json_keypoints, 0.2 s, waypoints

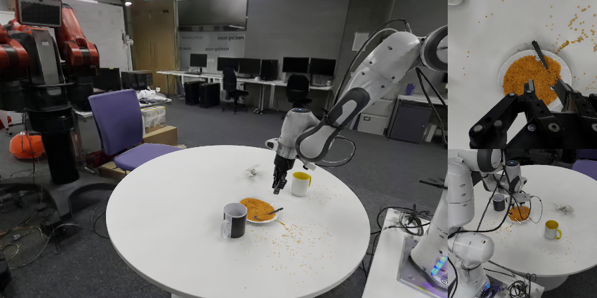R 541 59 132, 15 0 -99, -59 80 -9, 38. Camera 176 876 659, 57 -73 -38, -78 -63 3
{"arm": {"points": [523.4, 59.2, 250.7, 557.9, 36.2, 134.5, 524.0, 82.6, 129.5]}}

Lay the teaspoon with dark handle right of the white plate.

{"arm": {"points": [501.2, 30.4, 238.0, 543.8, 16.8, 122.9, 500.0, 54.8, 116.9]}}
